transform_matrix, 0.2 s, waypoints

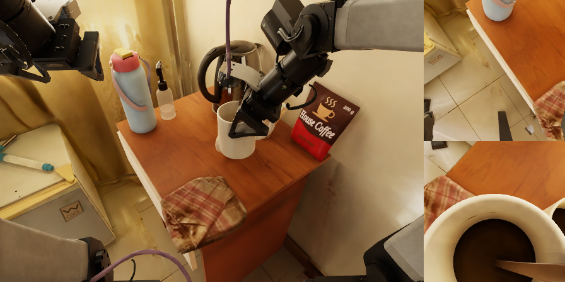R 287 -20 186, 15 57 -81, 95 -30 -3, 81. L 271 271 308, 46 -1 -89, -1 -100 0, 89. Camera -110 31 510, 72 1 -69, -1 -100 -3
right matrix: 0.258 0.954 0.152 0.287 0.767 -0.298 0.567 -0.020 0.587 -0.030 -0.809 0.186; gripper: 0.081
left matrix: 0.886 -0.011 0.464 0.271 -0.008 -1.000 -0.008 0.271 0.464 0.004 -0.886 0.308; gripper: 0.089

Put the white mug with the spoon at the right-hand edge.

right matrix: 0.013 1.000 0.024 0.282 0.745 -0.026 0.666 -0.031 0.667 0.009 -0.745 0.183; gripper: 0.040
left matrix: 0.886 -0.010 0.463 0.271 -0.007 -1.000 -0.008 0.271 0.463 0.004 -0.886 0.307; gripper: 0.090
